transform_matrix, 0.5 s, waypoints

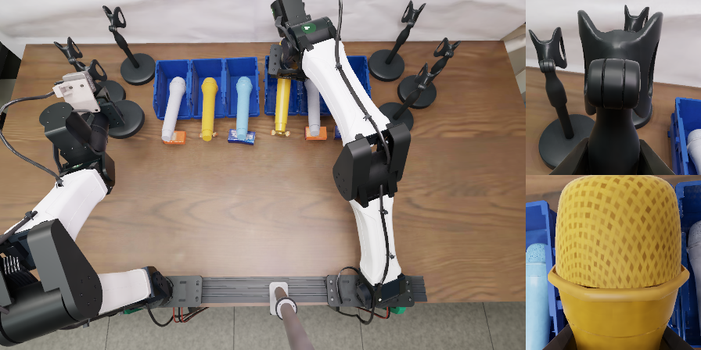R 536 -56 160, 43 10 -90, -5 -99 -13, 36. L 440 378 212, 94 20 -27, 21 -98 -1, 25. Camera 57 -4 791, 30 1 -95, 0 -100 -1
right matrix: 0.901 -0.049 0.430 0.536 -0.102 -0.990 0.101 -0.056 0.421 -0.135 -0.897 0.160; gripper: 0.036
left matrix: 0.270 0.208 0.940 0.440 0.049 -0.978 0.202 0.378 0.961 -0.008 -0.275 0.212; gripper: 0.025

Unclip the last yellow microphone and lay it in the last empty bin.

right matrix: 0.951 -0.102 0.292 0.535 -0.131 -0.988 0.084 -0.049 0.280 -0.118 -0.953 0.093; gripper: 0.000
left matrix: 0.220 0.307 0.926 0.456 0.058 -0.952 0.302 0.395 0.974 -0.013 -0.227 0.167; gripper: 0.000
